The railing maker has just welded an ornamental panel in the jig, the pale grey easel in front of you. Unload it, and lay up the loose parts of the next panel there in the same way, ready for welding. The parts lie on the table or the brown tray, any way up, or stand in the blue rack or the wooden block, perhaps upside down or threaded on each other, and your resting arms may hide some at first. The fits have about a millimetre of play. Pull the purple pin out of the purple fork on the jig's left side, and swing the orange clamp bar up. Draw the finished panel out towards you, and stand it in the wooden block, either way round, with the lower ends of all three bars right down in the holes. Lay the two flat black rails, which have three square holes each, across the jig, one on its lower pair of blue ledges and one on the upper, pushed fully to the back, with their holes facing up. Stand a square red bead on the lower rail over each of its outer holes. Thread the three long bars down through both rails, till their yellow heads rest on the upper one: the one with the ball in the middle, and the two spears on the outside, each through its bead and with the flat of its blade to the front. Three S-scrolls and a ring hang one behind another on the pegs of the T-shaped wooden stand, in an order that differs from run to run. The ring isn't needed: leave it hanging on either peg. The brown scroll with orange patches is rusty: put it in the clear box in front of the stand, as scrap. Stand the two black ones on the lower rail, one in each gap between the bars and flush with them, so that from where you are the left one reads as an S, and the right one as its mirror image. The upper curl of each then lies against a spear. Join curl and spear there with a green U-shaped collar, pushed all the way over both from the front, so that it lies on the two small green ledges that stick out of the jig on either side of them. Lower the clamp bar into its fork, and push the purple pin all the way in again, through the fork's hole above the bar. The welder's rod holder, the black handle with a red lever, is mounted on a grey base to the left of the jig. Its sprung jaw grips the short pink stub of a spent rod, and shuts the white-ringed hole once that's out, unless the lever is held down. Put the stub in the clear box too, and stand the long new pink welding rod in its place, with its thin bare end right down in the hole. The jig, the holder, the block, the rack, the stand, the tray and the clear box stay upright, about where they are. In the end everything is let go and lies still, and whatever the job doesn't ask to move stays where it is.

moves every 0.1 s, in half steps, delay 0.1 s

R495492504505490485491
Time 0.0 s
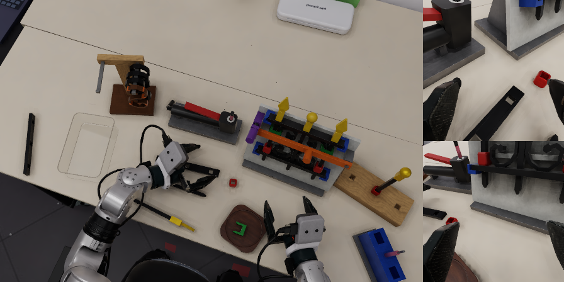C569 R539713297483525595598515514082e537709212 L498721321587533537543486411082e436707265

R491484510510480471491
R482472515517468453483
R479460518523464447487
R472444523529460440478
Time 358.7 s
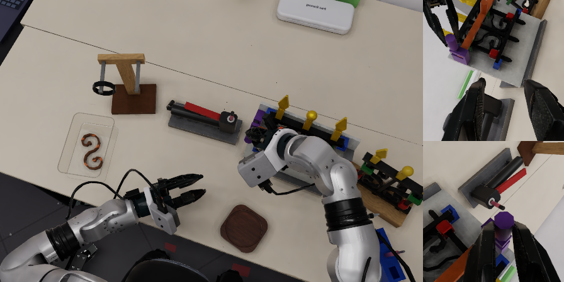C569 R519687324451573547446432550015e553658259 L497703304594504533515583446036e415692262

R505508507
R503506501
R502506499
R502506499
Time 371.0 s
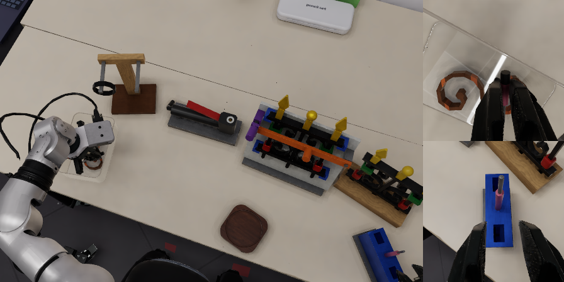C569 R593704261481571568596499528030e563653212 L433728327527596507532498405008e417672280

L485496506503494501494
L485494506503494501494
L482494504501492504494
L482496504501494502494
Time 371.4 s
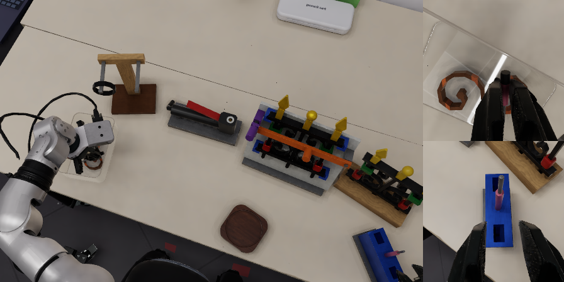C569 R593704261481571568596499528030e563653212 L433728327527596507531498405008e417672280

L481496505501492502494
L483496506503494501494
L485496506503494503494
L485496506503494503494
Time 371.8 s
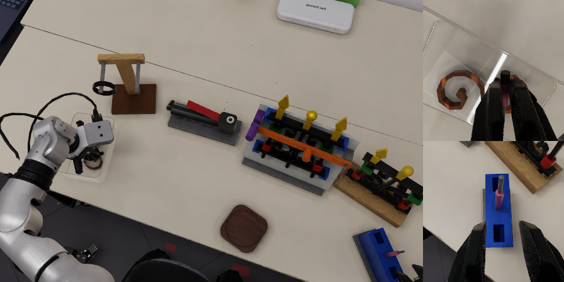C569 R593704261481571568596499528030e563653213 L433728327527596507531498405008e417672280

R494510513503500501500 L482496504501492502494
R489518523503500503500 L482496504501492502494
R487518524 L482496504501492502494
R489518521503498503500 L482496504501494504494
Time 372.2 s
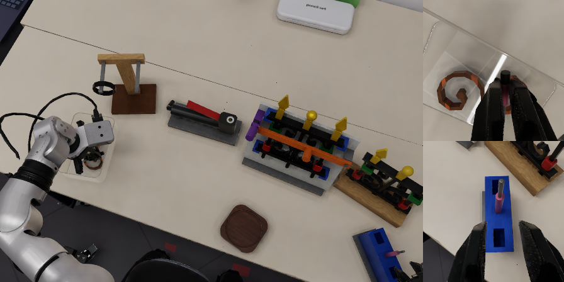C569 R592706263480570569596500528030e563654213 L433728327527596507531498405008e417672280

R491516521 L482496504501494504494
R491516521 L482496504501494504494
R492512518503500501500 L482496504501492502494
R492510514 L482496504503492501494
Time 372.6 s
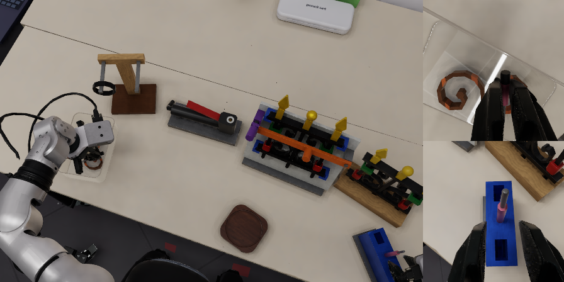C569 R591708266480569569596500528030e564655214 L433728327527596507532498405008e417672280

R492510514 L487496505503494501494
R492512514 L489496504
R492512514 L489496504
R493508509 L489496504
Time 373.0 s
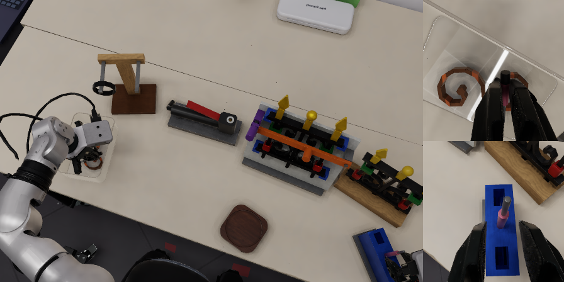C569 R590709268480569570596500527030e564656215 L432728327526596507532498405008e417671280

R496504506 L491496503
R495502504501496502469 L491496503
R497502503500496500469 L491496503
R497502503500498500484 L489496504
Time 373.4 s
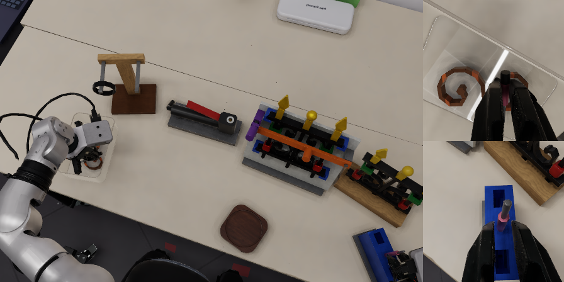C569 R590710268480569570596500527007e565656215 L432728327526596507533498405008e417671280

R497502503500498500493 L489496504
R497502503500498500493 L489496504
R497502503500498500493 L491496503
R497500503 L491496503
R497502503 L491496503
R497502503 L489496504
R497500503 L489496504
R497500503 L489496504
R497500503 L491496503
R497502503 L491496503
R497502503 L492496503
R497500503 L491498503
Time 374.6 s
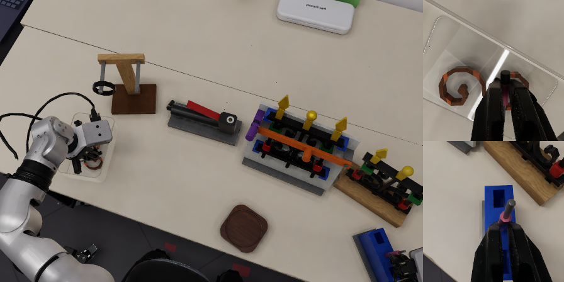C569 R590710268480569570596500527007e565657215 L432728327527596507533498406008e417671280

R496500501 L491498503
R496502501 L492498503
R497500503 L494498502
R497500503 L494498502
R497500503 L494498502
R497500503 L494498502
R497500503 L494498502
R497500503 L494498502
R497500503 L494498502
R497500503 L496498501
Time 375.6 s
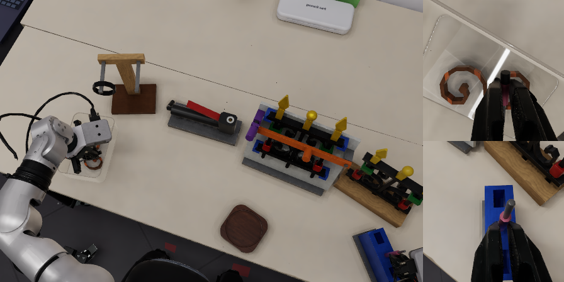C569 R590710268480569570596500527007e565657215 L432728327527596508533499406008e417671280

R497500503 L496500500
R497500503
R497500503
R497500503
R496500501
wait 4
R499480503 L500500500500500500517
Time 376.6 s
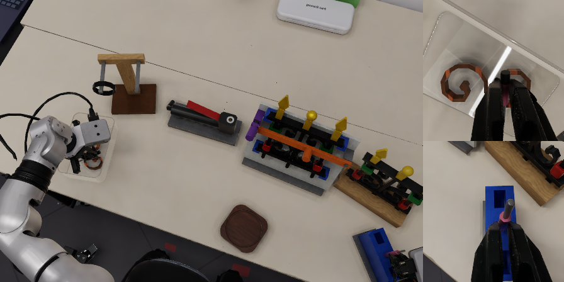C569 R590710268480569570596500528007e564656215 L431728327526596508534499406008e417671279

R499458503 L500500500500500500517
R499444503 L496478500500500500512
R499444503 L494454500
R498446501 L498438501506506498500
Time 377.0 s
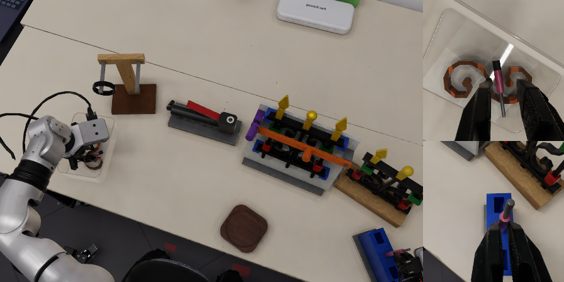C569 R590702269480569570596500528007e563654213 L429724328525596509535500406023e416669279

R498446501 L508436499509514495500
R496446501503498501493 L537432501517530489500
R494448502 L565428504523544483500
R466458511505488509493 L604428500533558473500
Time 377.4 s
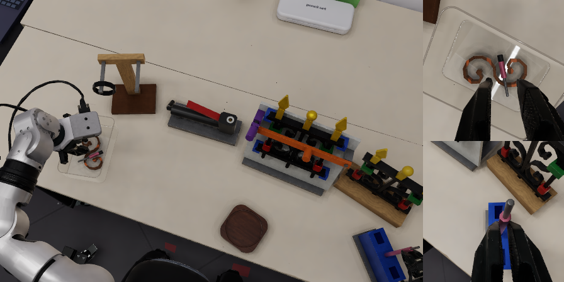C569 R589693269479568570596500529007e562651212 L433712328530594515522508403023e414665276

R442470517509480514493 L632430494536564465500
R406478533515466522493 L652436480536562453500
R387478546523458528493 L657438469532558443500
R374482562529454528493 L657444452529550434500
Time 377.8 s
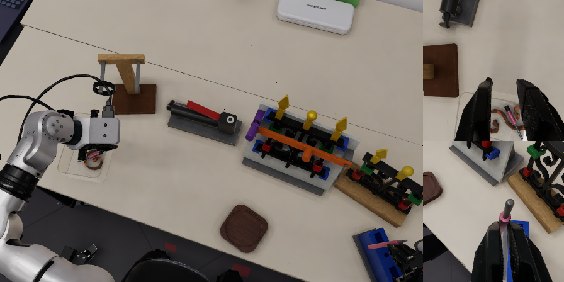C569 R576689273461560569589507544007e562651212 L456703326557581517492526404023e413664274

R367486573534452528493 L659442445530544427500
R367488579538458522493 L657446433530536419500
R372490581541462519493 L653444429530532414500
R370488576546468515493 L639450427535524415500e515584499
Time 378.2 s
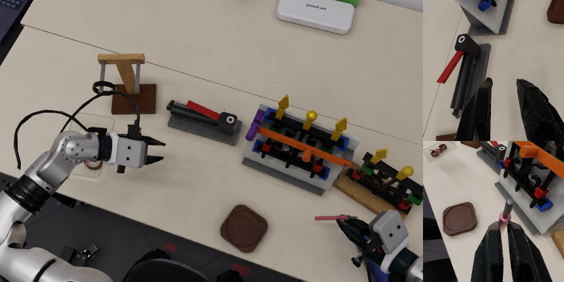C569 R553688286434539565572507569007e564655218 L483696316589544511489546412023e413673273

R369488572548472514493 L627456429538518420500
R370486559551474511493 L606470435537514433500
R371486550557476509493e506572556 L589480441532512443500
R387484533556480507493e498574548 L550490462522508468500
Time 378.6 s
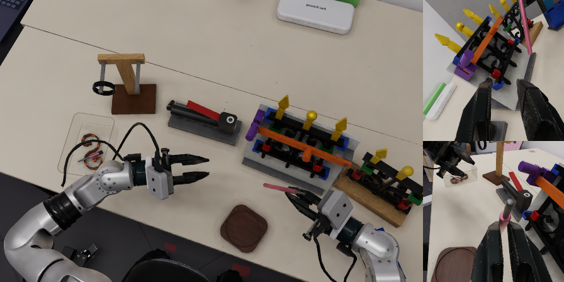C569 R530689298422515560560493580007e566664227 L503690306600499509508565424023e418688273

R401472526559484504493 L523496481510504488500
R440468518543490501493 L507496489
R474480505523496500493 L507494491
R496488501508500499493 L507494489
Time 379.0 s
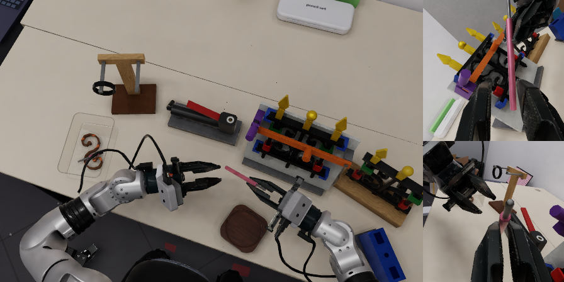C569 R518687301417500556554474580007e566673233 L505690305599495509510568427023e421692273

R496490500 L505494490
R496490500 L505494490
R496490500 L505494490
R496490500 L507494489
R496490500 L505494490
R496490500 L505494490
R496492501 L505494490
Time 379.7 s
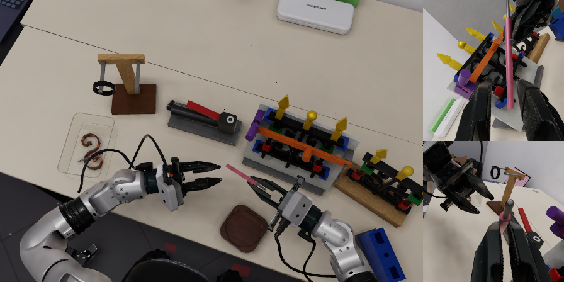C569 R517687301417500556554473580007e566673233 L505690305599495509510568427023e421692273

R498494501 L505494490
R498496501 L505494490
R498496501 L505494490
R498496501 L504496492
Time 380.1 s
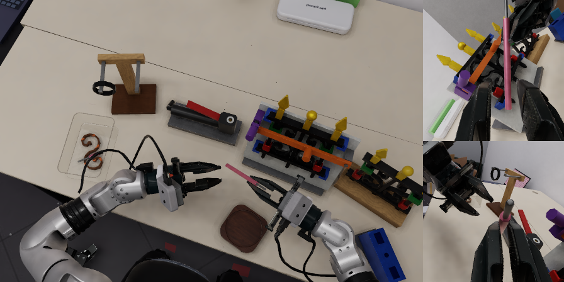C569 R517686301417499556554473580007e566673233 L506690304600494508510568427023e422692273

L503496497
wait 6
L513502500499500498500
L526504501497500497500
L533506503
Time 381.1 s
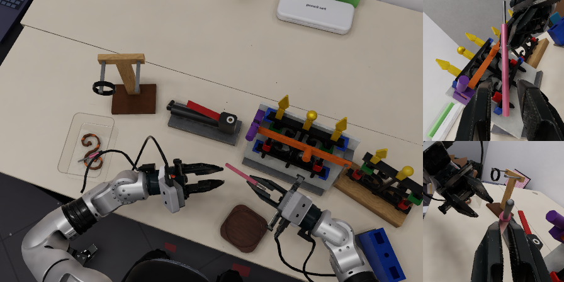C569 R517686301417499556554473580007e566673233 L508688303599491506511567427023e423693273

L530510506498498501500
L519508506
L515506505
L515504505
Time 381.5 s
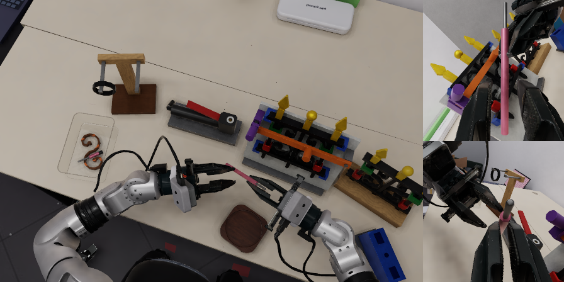C569 R517686301417499556554473580007e566673233 L513689304599491507511566426023e427695275

L517504505
L512506504
L512506504
L514504503
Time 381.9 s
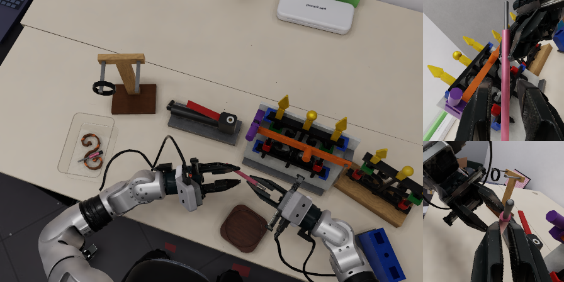C569 R517686301417499556554473580007e566673233 L515689304599491507511566425023e429696276

L512502504
L506504504
L501504504
L499504503501498502477
